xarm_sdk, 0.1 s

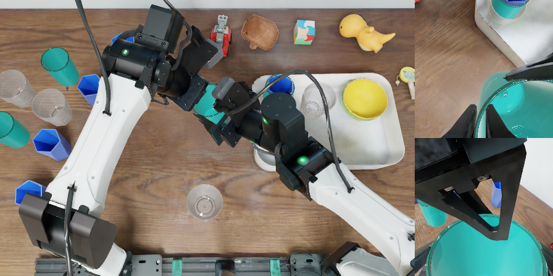R 331 39 257, 58 74 -32, 80 -58 11, 73. L 357 60 255, 22 -46 -86, -69 -70 19, 9. Camera 35 51 906, 32 -1 -95, -1 -100 1
right.set_servo_cartesian([330.9, 39.1, 256.9, 161.9, -70.1, 71.1])
right.set_gripper_position(674)
left.set_servo_cartesian([357.4, 60.3, 254.9, 167.5, -28.1, -38.7])
left.set_gripper_position(84)

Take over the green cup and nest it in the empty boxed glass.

right.set_servo_cartesian([331.7, 38.2, 258.0, 161.9, -70.1, 70.6])
right.set_gripper_position(555)
left.set_servo_cartesian([357.3, 61.4, 255.2, 167.5, -28.1, -38.3])
left.set_gripper_position(205)
